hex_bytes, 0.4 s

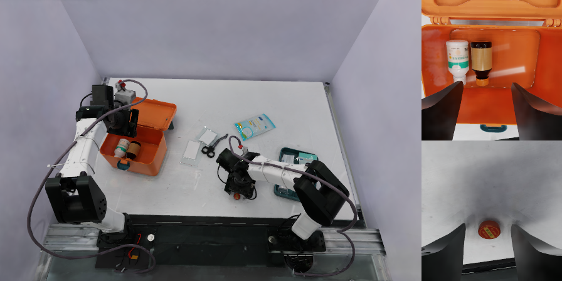R 109 963 334, 5 99 16, 96 0 -29, 50. L -310 800 517, 11 85 52, 98 0 -21, 56. Camera 978, 0 86 51, 100 0 0

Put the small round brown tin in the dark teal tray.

7F481280D7DA7EB7FADD58008008008008008005A6
